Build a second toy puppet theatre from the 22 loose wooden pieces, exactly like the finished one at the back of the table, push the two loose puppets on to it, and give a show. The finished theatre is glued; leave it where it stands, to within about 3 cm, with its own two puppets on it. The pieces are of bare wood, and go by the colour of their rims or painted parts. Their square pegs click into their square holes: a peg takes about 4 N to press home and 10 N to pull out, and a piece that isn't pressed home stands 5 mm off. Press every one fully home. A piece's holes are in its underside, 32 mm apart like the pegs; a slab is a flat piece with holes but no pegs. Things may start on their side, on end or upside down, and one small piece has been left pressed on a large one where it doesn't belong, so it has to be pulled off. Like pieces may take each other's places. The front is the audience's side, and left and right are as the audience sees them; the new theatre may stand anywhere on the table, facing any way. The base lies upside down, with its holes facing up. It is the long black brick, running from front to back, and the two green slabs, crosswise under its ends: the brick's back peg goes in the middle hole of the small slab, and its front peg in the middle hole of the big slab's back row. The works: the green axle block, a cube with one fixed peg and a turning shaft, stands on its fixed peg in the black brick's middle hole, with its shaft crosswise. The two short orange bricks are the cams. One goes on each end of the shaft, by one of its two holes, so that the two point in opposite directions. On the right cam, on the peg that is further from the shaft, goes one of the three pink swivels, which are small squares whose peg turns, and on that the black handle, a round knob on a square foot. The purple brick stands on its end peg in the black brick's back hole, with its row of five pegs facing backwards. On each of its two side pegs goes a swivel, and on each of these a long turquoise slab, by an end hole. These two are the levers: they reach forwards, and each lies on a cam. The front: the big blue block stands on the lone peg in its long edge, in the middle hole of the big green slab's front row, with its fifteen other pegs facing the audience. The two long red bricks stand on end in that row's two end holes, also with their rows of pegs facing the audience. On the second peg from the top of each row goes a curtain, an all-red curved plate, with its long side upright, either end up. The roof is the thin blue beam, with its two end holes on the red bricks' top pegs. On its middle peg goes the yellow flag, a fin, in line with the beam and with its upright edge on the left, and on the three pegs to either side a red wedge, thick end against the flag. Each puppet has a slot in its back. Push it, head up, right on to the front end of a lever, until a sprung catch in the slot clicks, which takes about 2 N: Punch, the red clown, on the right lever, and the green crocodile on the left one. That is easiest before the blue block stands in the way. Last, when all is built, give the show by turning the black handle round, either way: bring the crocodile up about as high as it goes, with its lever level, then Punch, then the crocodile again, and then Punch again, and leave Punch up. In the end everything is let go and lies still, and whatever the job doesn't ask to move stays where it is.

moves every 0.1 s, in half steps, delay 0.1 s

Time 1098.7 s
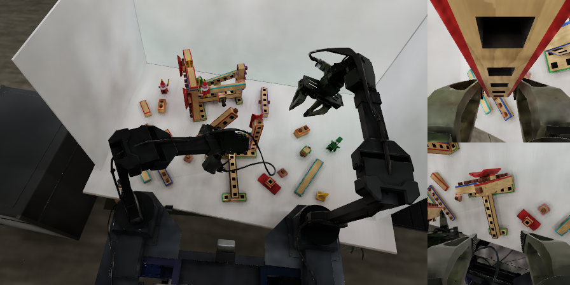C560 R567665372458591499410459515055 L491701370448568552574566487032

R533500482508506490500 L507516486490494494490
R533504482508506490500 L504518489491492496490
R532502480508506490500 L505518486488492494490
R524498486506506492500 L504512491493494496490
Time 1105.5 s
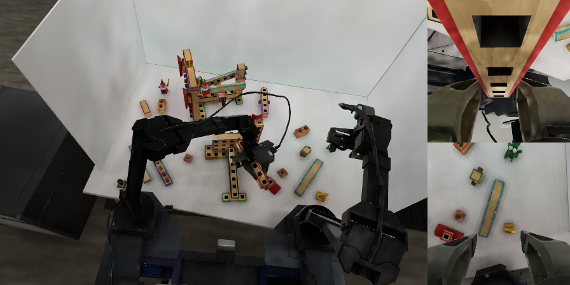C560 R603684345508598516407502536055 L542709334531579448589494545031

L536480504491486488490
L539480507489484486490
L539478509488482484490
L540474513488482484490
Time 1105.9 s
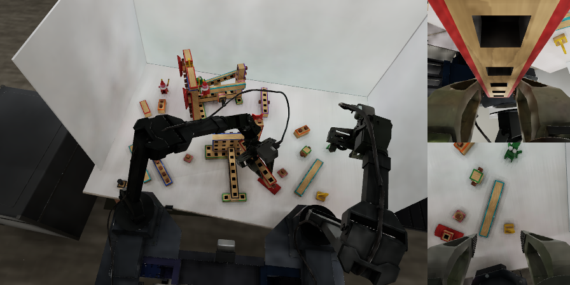C560 R603684345508598516407502536055 L547707335540574446585492552031

L533478509491486488490
L534478513491486486490
L536480514489484486490
L539478518488484484490
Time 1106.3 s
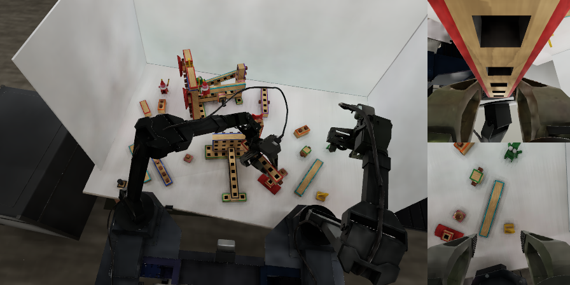C560 R603684345508598516407502536055 L552704337549569446580490559031

L539476518488484484490
L532480515491486488490
L526494513493488489490
L524508513493488489490
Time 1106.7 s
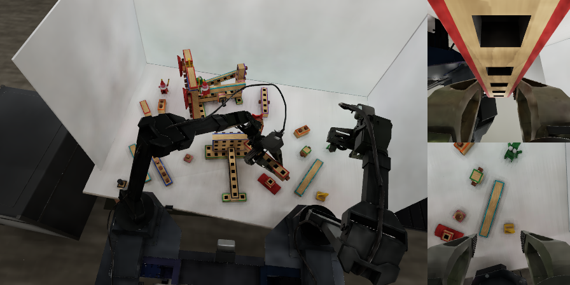C560 R603684345508598516407502536055 L557703339557562447574488566031

L522516513494488491490
L520522514492488494490
L517526510492490494490
L514522509492490494490
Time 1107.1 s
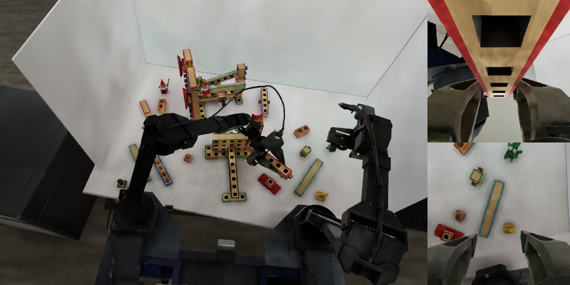C560 R603684345508598516407502536055 L560706341562559448570486570031

L509522504493492496490
L502530500494494499490
L500530500
L498530499
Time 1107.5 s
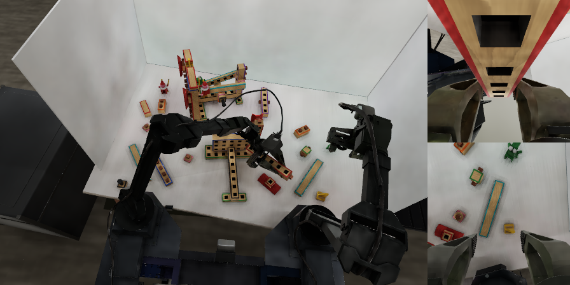C560 R603684345508598516407502536055 L561711342565557449569486572031

L500528500
L500526498
L500524500
L499522496
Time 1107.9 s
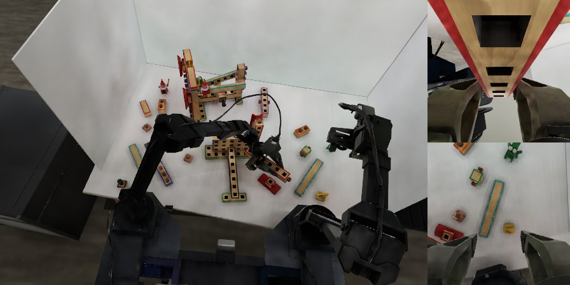C560 R603684345508598516407502536055 L561716342565557449569486572031

L499520496
L500514498
L500514498
L502512500
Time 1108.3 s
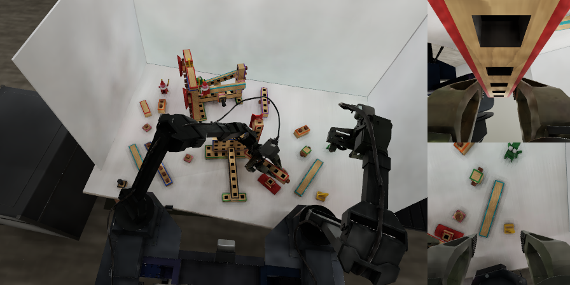C560 R603684345508598516407502536055 L561720342565557449568486572031

L500512498
L500510498
L500510500
L502508500
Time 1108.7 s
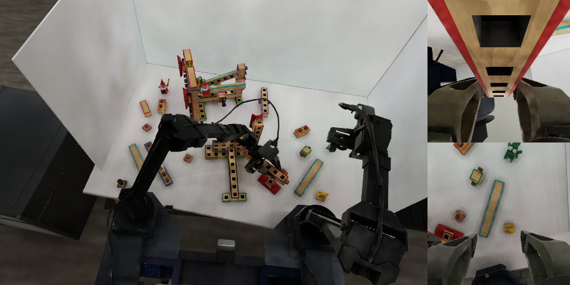C560 R603684345508598516407502536055 L561722342565557449568486572031

L500510500
L501508496
L500508500
L502506500
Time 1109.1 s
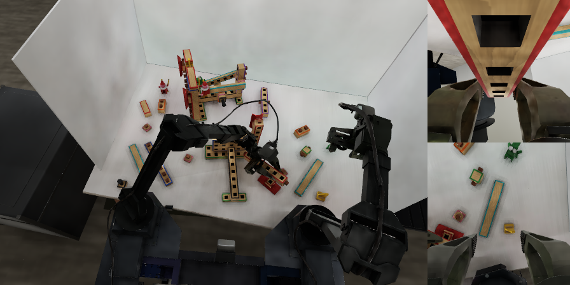C560 R603684345508598516407502536055 L561724342565557449568487572031

L502508500
L500506500
L502506500
L502506500
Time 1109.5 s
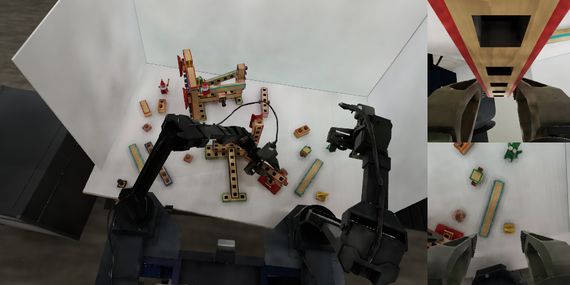C560 R603684345508598516407502536055 L561726342565556449568487572031

hold
hold
L502496501
L502496500
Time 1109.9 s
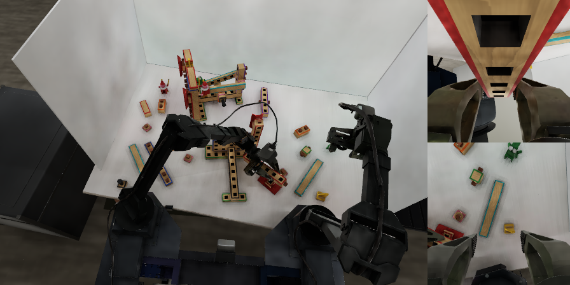C560 R603684345508598516407502536055 L561727342565556449568487572031

L502496500
L499496502
hold
hold
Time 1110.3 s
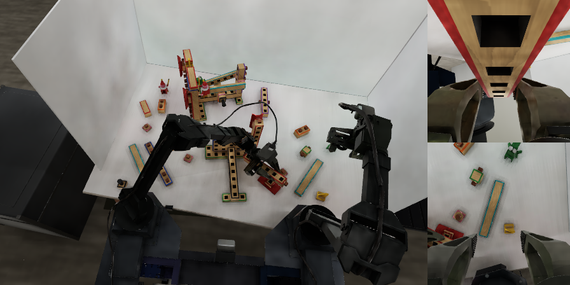C560 R603684345508598516407502536055 L561727342565556449568487573031

hold
L501496498
L501496498
L501500496502500500490
L501502496
L501504494
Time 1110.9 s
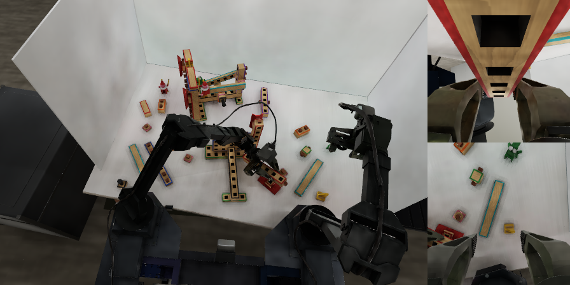C560 R603684345508598516407502536055 L560727342566556449567487573031

L500506492502500501490
L500510492
L500512490502502500490
L500510490
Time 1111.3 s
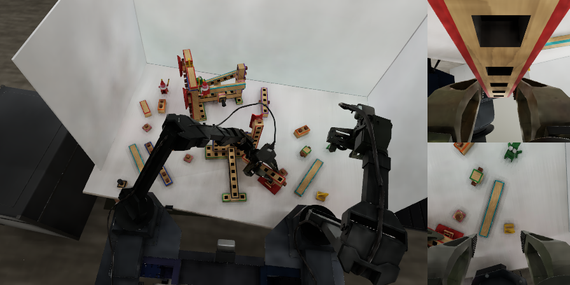C560 R603684345508598516407502536055 L560728342566557451567486573031

L499514488502502500490
L502516489
L501516485
L501516485
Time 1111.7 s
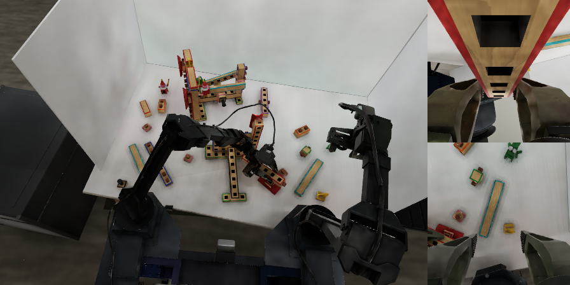C560 R603684345508598516407502536055 L560729342567557452566484573031

L499516488
L501516487
L504514489
L504514489
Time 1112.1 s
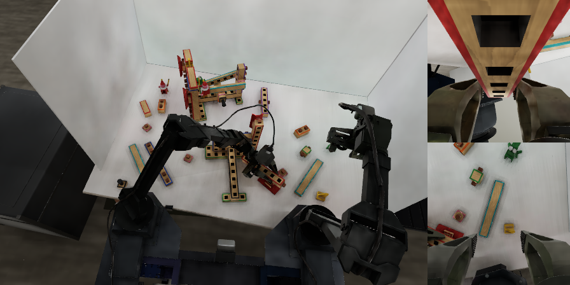C560 R603684345508598516407502536055 L560731342567557452566484573031

L502514489
L504512491
L506510488
L506508492
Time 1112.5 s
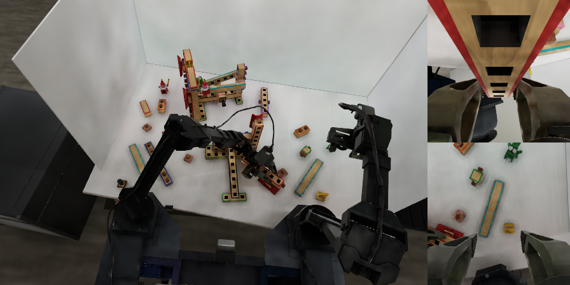C560 R603684345508598516407502536055 L559732342566557451566485573031

L506510492
L506508492
L508510492
L507510494
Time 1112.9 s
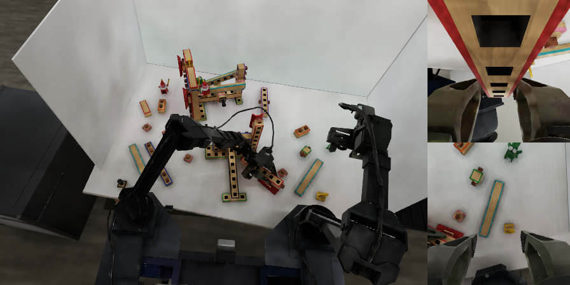C560 R603684345508598516407502536055 L559733342566557451566485573031

L509510494
L509508494504502499490
L508510492
L500500500500500500490
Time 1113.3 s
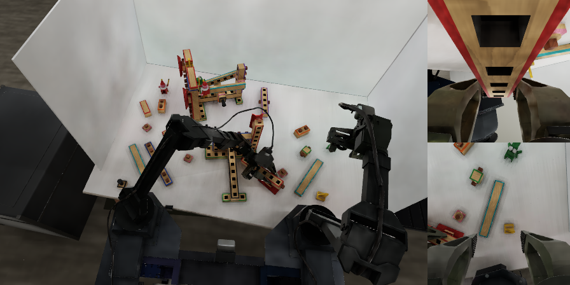C560 R603684345508598516407502536055 L560734342567557452566484573031

L500500500
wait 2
L498510499
L493520497499504504490
L489518498
L485518497
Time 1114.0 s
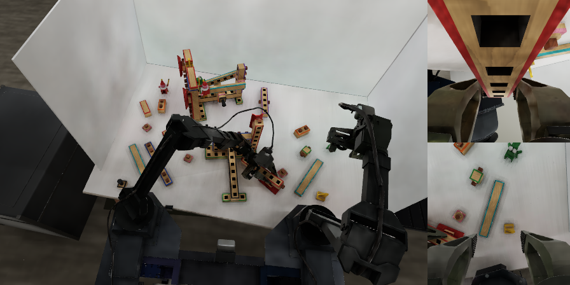C560 R603684345508598516407502536055 L560734342567556451567484573031

L483514498
L479514499
L479514497
L483510498
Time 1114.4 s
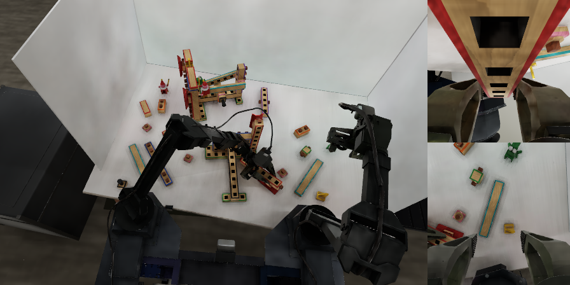C560 R603684345508598516407502536055 L558735342566557451567485572031

L481510498
L481508496
L483508498501500506490
L487508499499500506490
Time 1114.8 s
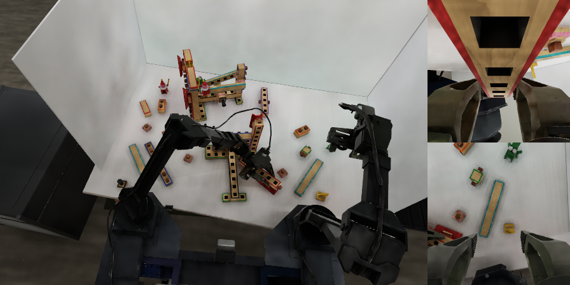C560 R603684345508598516407502536055 L557735341566557451567485572031

L491508498499500506490
L494506499501500506490
L496510493501502512490
L500510492502504516490
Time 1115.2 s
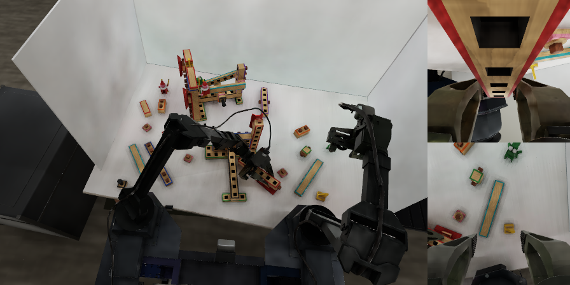C560 R603684345508598516407502536055 L556735341565558451567487573031

L503510493502504518490
L503510495504504518490
L503510495504504518490
L501514496504504518490
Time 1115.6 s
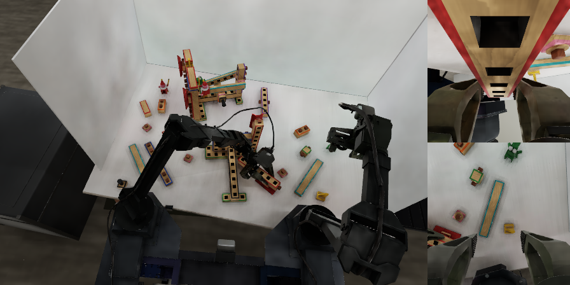C560 R603684345508598516407502536055 L557735341559563450568494573031

L503516493502504518490
L503518493502504516490
L503520493501504514490
L504522493501502514490
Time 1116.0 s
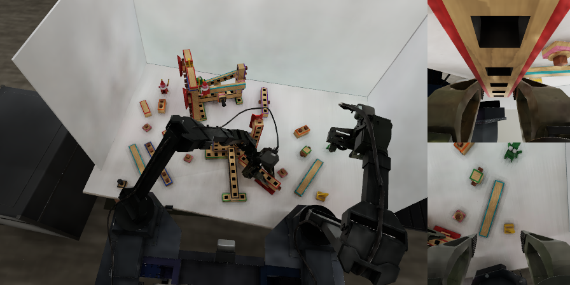C560 R603684345508598516407502536055 L557736341553569450569500573031

L498528490501504512490
L493530487500504508490
L488536484500504508490
L483546481500504510490
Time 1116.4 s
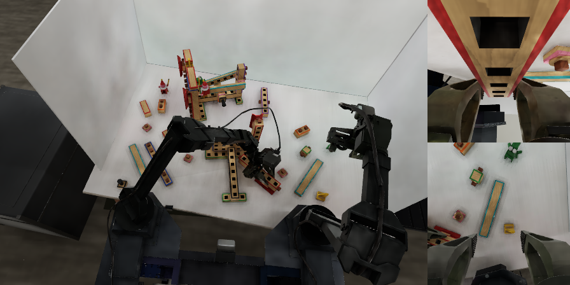C560 R603684345508598516407502536055 L557737341550571450569503572031

L483544481500504510490
L479550480498504511490
L479554480501504512490
L479556480499504513490
L479552482501504512490
L479554480500504510490
L479552480498504511490
L479556478499504513490
L488540484500504508490
L495530487501502506490
L502518489500502502490
L510506489502500500490
L508510492
L506512488
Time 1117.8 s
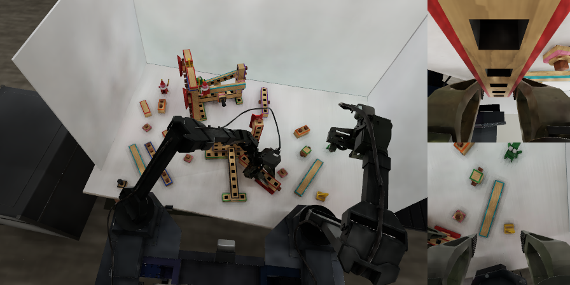C560 R603684345508598516407502536055 L557737341550571450569502572031

L504510489
L503510487
L504512489
L504510489
L504508491
L504510489
L503510487
L504510489
L504510489
L504510489
L506508488
L505510486
L503512487
L504510489
L504510489
L504512489
L504510491
L504510489
L504512489500504502525
L504512489500504502525
L504510489500504502520
L506504492
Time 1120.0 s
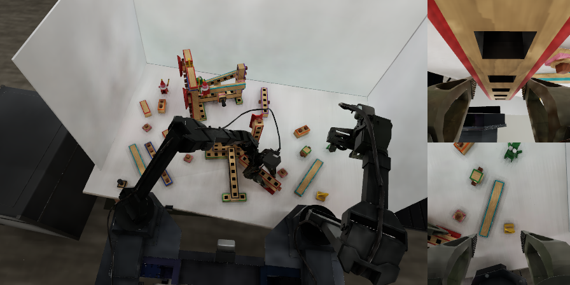C560 R603684345508598516407502536055 L557738341550571450569503572053

L506502492
L508500492
L506504492
L506502492
L507502494
L497478507501500498500
L490456519
L494426520498494500500
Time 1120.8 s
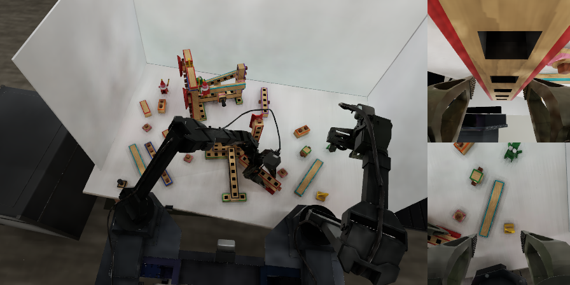C560 R603684345508598516407502536055 L557737341549571449570503571054

L501410520495488503500
L514406497488484511507
L528406477484482518507
L534404468482482521500
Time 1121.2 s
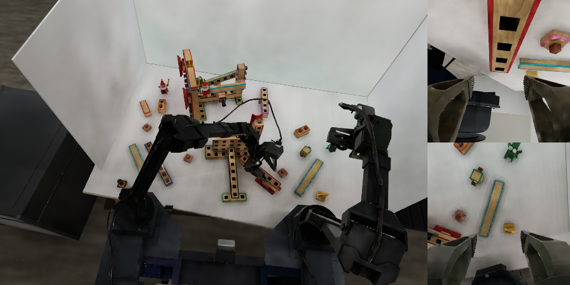C560 R603684345508598516407502536055 L556725343549571449562513577059

L536402463484482520500
L532400468486478520500
L526404469487478522500
L523402468487476522500
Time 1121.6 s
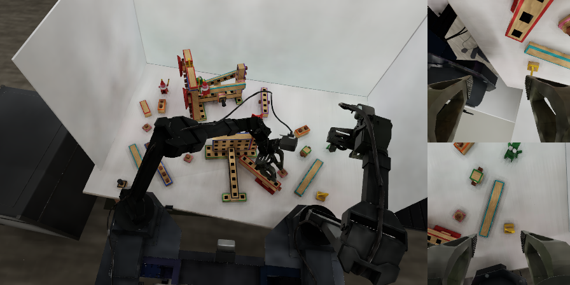C560 R603684345508598516407502536055 L560711337545572447545534583061

L519406467489476521500
L519404469490474521500
L517406467490474521500
L513404468492474520500
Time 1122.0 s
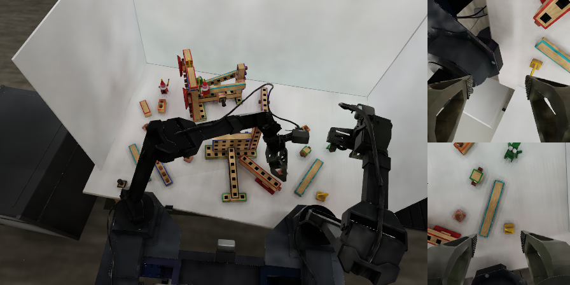C560 R603684345508598516407502536055 L561698332541574447522549585061

L510404471494472520500
L507408470494470520500
L505408468494470518500
L503412469496470517500
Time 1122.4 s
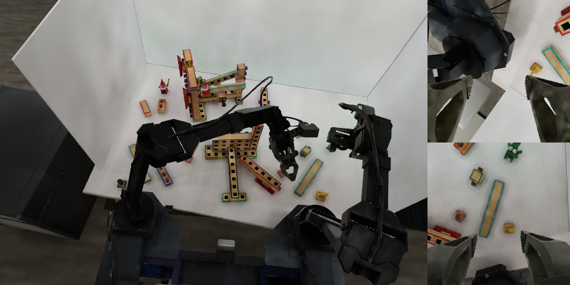C560 R603684345508598516407502536055 L561686328538577449495557582061

L499412471496470517500
L498412474497468515500
L496414472497466515500
L492416473499466513500
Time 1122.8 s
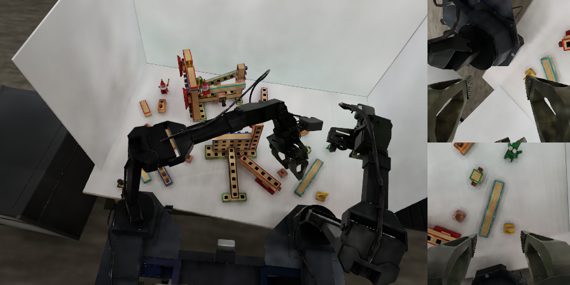C560 R603684345508598516407502536055 L559674324536581453468558575061

L492416473497466513500
L490418476497466513500
L488424476499466513500
L489428478498464511500
